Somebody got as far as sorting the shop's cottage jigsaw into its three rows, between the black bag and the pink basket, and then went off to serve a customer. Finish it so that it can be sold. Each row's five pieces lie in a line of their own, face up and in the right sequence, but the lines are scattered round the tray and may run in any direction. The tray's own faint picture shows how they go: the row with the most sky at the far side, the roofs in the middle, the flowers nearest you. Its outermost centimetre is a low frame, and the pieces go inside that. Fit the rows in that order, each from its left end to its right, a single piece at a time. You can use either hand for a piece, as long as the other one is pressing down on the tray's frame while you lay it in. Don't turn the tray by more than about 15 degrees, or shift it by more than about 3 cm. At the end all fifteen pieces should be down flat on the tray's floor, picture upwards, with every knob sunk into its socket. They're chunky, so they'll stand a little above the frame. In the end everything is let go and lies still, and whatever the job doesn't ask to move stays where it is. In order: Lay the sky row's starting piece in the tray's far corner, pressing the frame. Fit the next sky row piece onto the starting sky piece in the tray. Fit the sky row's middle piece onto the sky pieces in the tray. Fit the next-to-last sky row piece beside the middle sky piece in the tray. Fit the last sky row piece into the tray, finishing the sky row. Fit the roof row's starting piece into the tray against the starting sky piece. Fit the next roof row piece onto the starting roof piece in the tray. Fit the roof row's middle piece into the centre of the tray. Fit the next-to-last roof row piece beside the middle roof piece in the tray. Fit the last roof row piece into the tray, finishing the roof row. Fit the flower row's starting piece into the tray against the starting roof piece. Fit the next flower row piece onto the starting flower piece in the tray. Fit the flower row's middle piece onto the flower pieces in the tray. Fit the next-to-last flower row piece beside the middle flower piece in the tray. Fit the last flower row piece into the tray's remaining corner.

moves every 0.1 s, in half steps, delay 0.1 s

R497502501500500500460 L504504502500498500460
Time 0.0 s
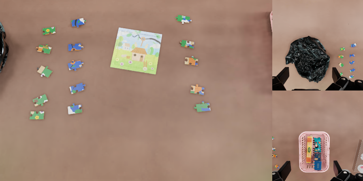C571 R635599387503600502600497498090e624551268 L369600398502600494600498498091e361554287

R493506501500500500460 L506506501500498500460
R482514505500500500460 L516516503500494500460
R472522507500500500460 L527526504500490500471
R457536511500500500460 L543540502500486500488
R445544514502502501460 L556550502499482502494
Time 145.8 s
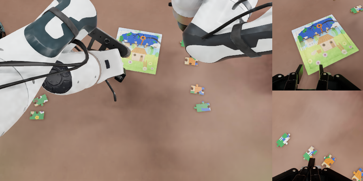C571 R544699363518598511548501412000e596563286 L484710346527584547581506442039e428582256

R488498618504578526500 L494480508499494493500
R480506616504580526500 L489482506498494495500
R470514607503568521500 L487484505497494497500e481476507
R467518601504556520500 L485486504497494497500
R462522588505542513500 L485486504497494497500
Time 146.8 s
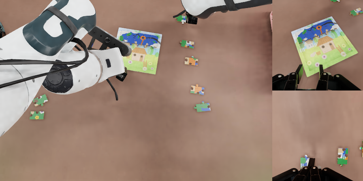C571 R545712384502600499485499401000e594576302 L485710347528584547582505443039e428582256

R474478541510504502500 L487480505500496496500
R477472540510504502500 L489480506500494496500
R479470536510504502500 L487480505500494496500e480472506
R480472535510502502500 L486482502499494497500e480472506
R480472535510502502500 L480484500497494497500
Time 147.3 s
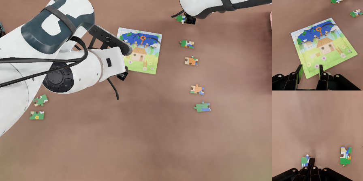C571 R545713385502600499484500401000e594578303 L486709348528583548582505443039e428582256

R480472535510502502500 L480484500497494497500
R480472535510502502500 L480482500497494497500
R480472535510502502500 L480482500497494497500e479472508
R482476529508502502500 L480482500497494497500e479472508
R487484518 L480482500497494497500
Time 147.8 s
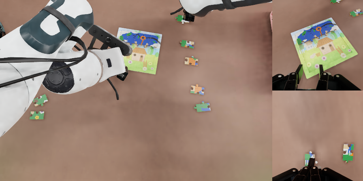C571 R543711388500600502484502401000e594578303 L486710348528583548582505443039e428582256

R494494508 L480482500497494497500
L483482499497494497500
L483482499497496497500
L487482499
L489484499
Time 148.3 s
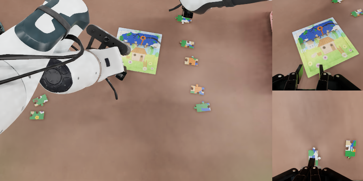C571 R542710389500600503483503401000e594578303 L485709347528583548582505443039e427582256

L489484499
L491484500
L491484500
L491484500
L491484500
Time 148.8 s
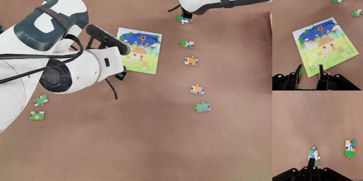C571 R542710389500600503483503402000e593578303 L484709347528583548582505443039e427581256

L491484500
L491486500
L492488498
L493492501
L497496503
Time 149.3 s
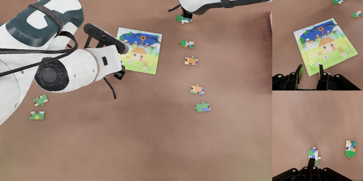C571 R542710389500600503483503402000e593578303 L484708347529583547583503444039e426580257

L497498505
L499498506
L499498506
L499498506
L499498506
L499498506
L499498506
L499498506
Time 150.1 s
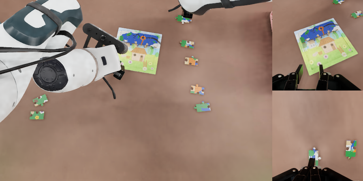C571 R542710389501600504483504401000e593578303 L483708347529584547583503444039e425579257

L500498504
hold
hold
hold
R499510497500502500540 L502508501500500500461
R498520495500504500540 L502516501500500500461
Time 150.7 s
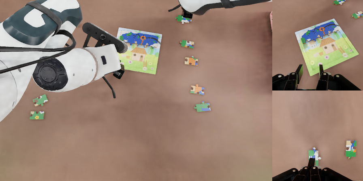C571 R542710389501600504483504402000e593578303 L483707347529583547583503444038e425579257

R499528493500504500540 L502524501500500500463
R499530493500504500528 L500530500499500502480
R499524493500502500516 L501532498e520528494
R500518496 L503532497
R500512496 L505532498
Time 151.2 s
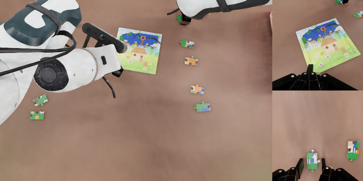C571 R542714389500600504481504402042e592580304 L482708348528583548583504445000e426580257

R499508497 L508530497
R499506497 L510530498
R499504497 L510526498
R499504497 L510524498
L512522497
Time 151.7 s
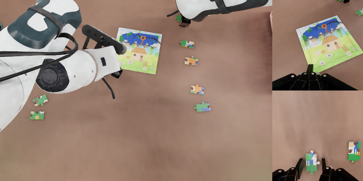C571 R542716389500600503481503402042e592581305 L482710348527584548584504445000e427581256

L512520497
L512520497
L514520498e513518500
L514522498e513518500
L510522498
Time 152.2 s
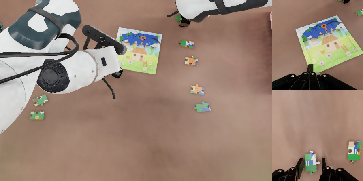C571 R542716389500600503481503402042e592581305 L482711348528583548584503445000e428582256

L501524498
L498524499
L498524499
L499524497
L500524496
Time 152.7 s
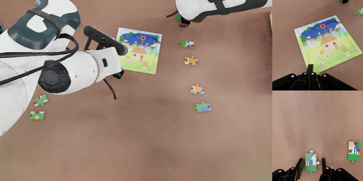C571 R542716389501600504481504402042e591581305 L483711348528583548584504445000e428582256

L500522496
L503522495
L503520495
L503520495
L503518495
L503518495
L503518495
L503518495
L503518495
L503518495
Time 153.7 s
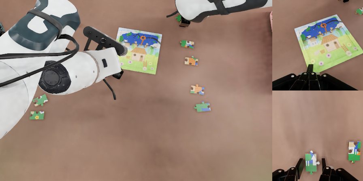C571 R542716389501600504481504402042e591581305 L482712348528584548584504445000e428583256

L503514497
L504508500
L506504501
L506504501
L506504501
L506504501
L506504501
L506504501
L504504500
L504504500
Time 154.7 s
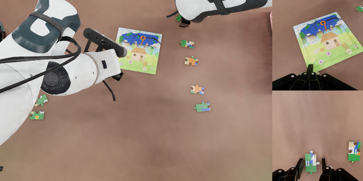C571 R542716389501600504481504402042e591581305 L482714347528584547583503445000e430585256

hold
hold
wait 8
R500498500500500500480 L498504499
R500498500500500500480 L496504498
R500498500500500500481 L496504498
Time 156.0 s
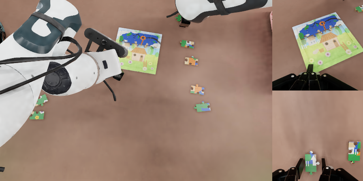C571 R542716389501600504481504402036e591581304 L483714347528584547583503444000e430585256

R500498500500500500492 L496504498
R500498500500500500492 L496504498
R500498500500500500492 L496504498
R500496500 L496504498
R500492500 L496504498
R500486500 L496504498
R501482498 L496504498
R499474497 L496504498
R499468493498496499490 L496504498
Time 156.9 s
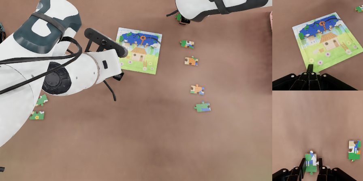C571 R541715389500600505481505402030e592580304 L483714347528584547583503444000e430585256

R493468486498490499490 L496504498
R488468479496484498490 L496504498
R478474472495474497490 L496504498
R472478470495466497490 L496504498e497496503
R462482467495456496490 L496504498e496494505
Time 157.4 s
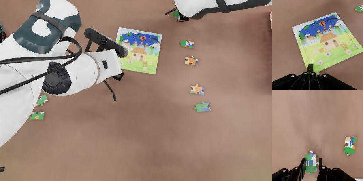C571 R538710388499600505487505401030e592578302 L483714348528584547583503445000e430585256

R457486465497448497490 L495504497
R450488461498440495490 L490504498
R445490462498434495490 L488504497
R440490459498428495490 L488504497
R434490461500424496490 L486504496
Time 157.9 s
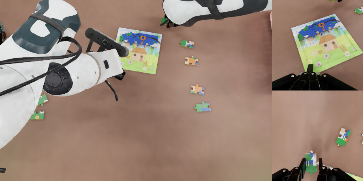C571 R527708381497600504520505402030e590577300 L484714348529583548584502445000e430586256

R431492464500420496490 L486504496
R427492467501420494490 L486504496
R426496470501420494490 L486504496
R422500473500420496490 L486504496
R422508477500422496490 L486504496
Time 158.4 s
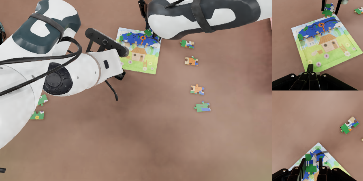C571 R512706371495600503564505424030e588577299 L484714348529583548584502445000e430586256

R424514483500426496490 L486504496
R429518487500432496490 L486504496
R434520490500438496490 L486504496
R443522496500446496490 L486504496
R448522498500452496490 L486504496
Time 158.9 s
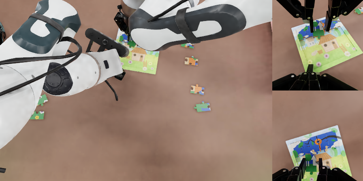C571 R499707363495600502591505458030e584581300 L484714348529583548584502445000e430586256

R459524503499460497490 L486504496e488484512
R466526506499466497490 L486504496e488484512
R476524513499476497490 L485504495
R484524517500482496490 L481504493
R490516517500488496490 L481504493
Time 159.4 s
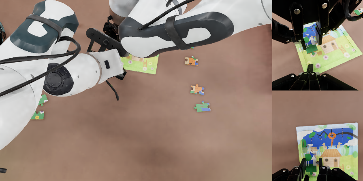C571 R493710360495600500597505478030e582585301 L485714348530583548583502445000e430586256

R492512518502492496490 L479504493
R494506517501494498490 L479504493
R496504518501494498490 L479504493
R496504518501494498490 L479504493
R496504518501494498490 L479504493
R496504518 L479504493
R496504518 L479504493
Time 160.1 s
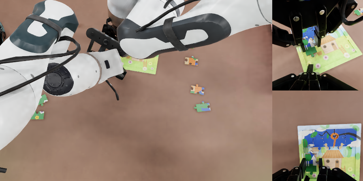C571 R492711360495600501598505481030e581586302 L485714348530582548583502445000e430586256

R497504516 L479504493
R497506512 L479504493
R498504508 L479504493
R501502503 L479504493
L479504493
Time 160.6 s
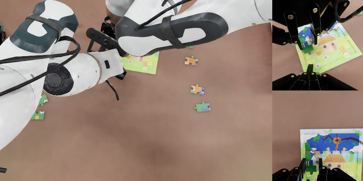C571 R491712362496600501598504483030e580588303 L485714348530582548583502445000e430586256

L479504493
R503498497 L479504493
R503498497 L479504493
R503498499 L479504493
L479504493
L479504493
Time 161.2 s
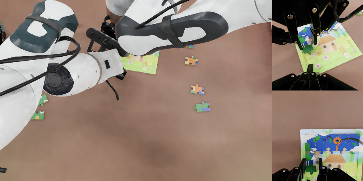C571 R491712362496600501598504483030e581588303 L485714348530582548583502445000e430586256

L479504493
L479504493
L479496493
L479490493
L479478493
L479468493
L479462493
L482456492
L482456492
L484460492
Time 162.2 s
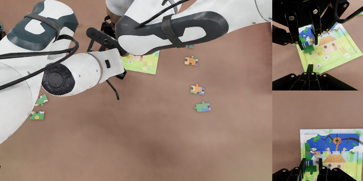C571 R491712362496600501598504483030e581588303 L485713348528583549584503446000e429584257

L484470492
L485478493
L485484493
L486486496
L486482498
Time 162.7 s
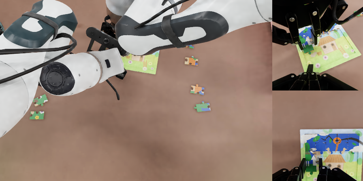C571 R491712362496600501598504483030e581588303 L485713348528583548584502446000e428583257

L487480500
L487478500
L487478500
L487478500
L487478500
L487478500
L487478499
L493478497
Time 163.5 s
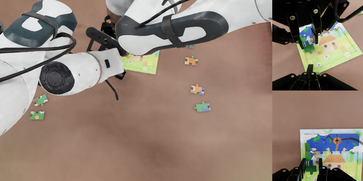C571 R491712362496600501598504483030e581588303 L484713348528583548583504445000e428582258

L496480494
L499484493
L501488494
L501490494
L501492494
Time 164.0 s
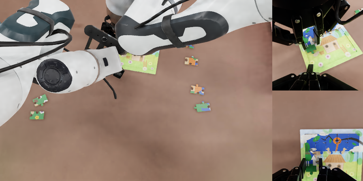C571 R491712362496600501598504483030e581588303 L483711348528584547583504445000e426580259

L501492494
L501492494
L503490495
L503490495
L503490495
L502492496
L500492496
L500494496
L500496496
L499496497
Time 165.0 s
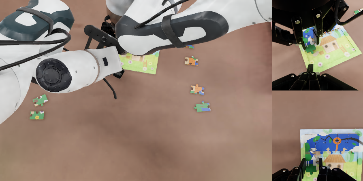C571 R491712362496600501598504483030e581588303 L483711348528584547583503445000e426580259

L501496498
L501496498
L501496498
L501496498
L501496498
L501496498
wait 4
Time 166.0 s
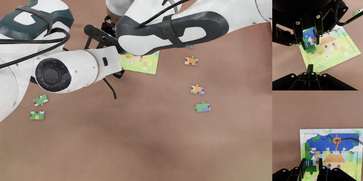C571 R491712362496600501598504483030e581588303 L483710348528584547583503445000e425579259

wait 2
L500506500
L500512500
L502514501
L502516501
L503516503
L502516505
L503516508
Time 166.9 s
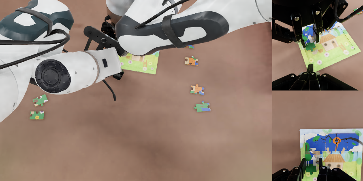C571 R491712362496600501598504483030e581588303 L483711347528584546583503444000e425579259

L503516508
L505516509
L505516509
L505516509
L505518509
L505518509
L505518509
L506518507
L507518508
L507518508
L507516508
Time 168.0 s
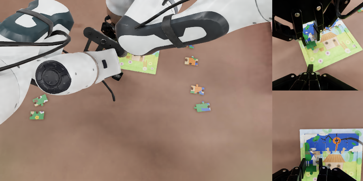C571 R491712362496600501598504483030e581588303 L482712346527584546583504444000e426580259

L507516508
L507516508
L507516508
L507514508
L507514508
L509512509
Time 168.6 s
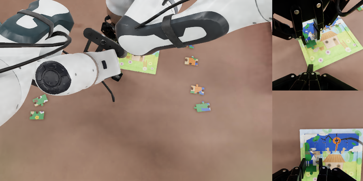C571 R491712362496600501598504483030e581588303 L482713346527585546583504444000e426580259

L509512509
L509512509
L509512509
L509512509
L508510510
L507508510
L507502510
L506502507
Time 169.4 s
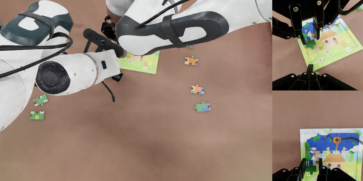C571 R491712362496600501598504483030e581588303 L482714346528584546583503444000e427582258

L504502506
L504502506
L504502506
L504502506
L504502506
L504502506
L503504503
hold
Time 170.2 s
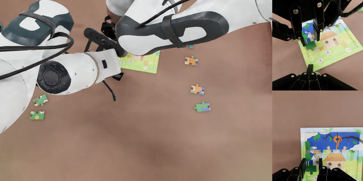C571 R491712362496600501598504483030e581588303 L483714347528584547583503444000e428583258

hold
L499504497
L499502497
L499502497
L499502497
L499502497
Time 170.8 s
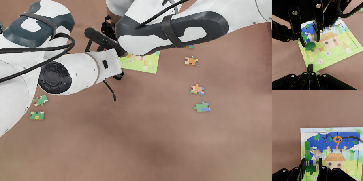C571 R491712362496600501598504483030e581588303 L483714348528584547583503444000e428583258

L499502497
L499502497
R499504502 L498504499
R499508502 L496504498
R500510504 L496504498
R500514504 L496504498
R499514506498502499490 L496504498
R499516506 L496504498
R497516505 L496504498
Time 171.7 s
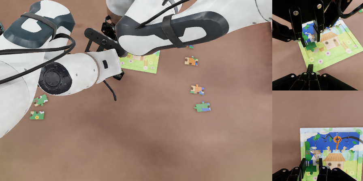C571 R492712362496600501598504483030e581588303 L483714348528584547583503445000e428583258

R497514507 L496504498
R495512506 L496504498
R494510508 L496504498
R494510508 L496504498
R494510508 L496504498
R494510508 L496504498
R494510508 L496504498
R492508507 L496504498
